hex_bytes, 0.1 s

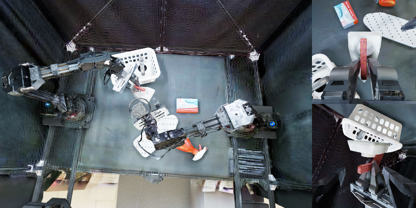R -37 793 261, -18 48 86, -85 36 -39, 59. L -88 819 345, 44 88 -17, -45 5 -89, 9. Camera 1051, 0 95 31, 100 0 0

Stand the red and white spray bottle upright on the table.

8078107EF7F97EF80A0847757B97E47C97B08BFFFF
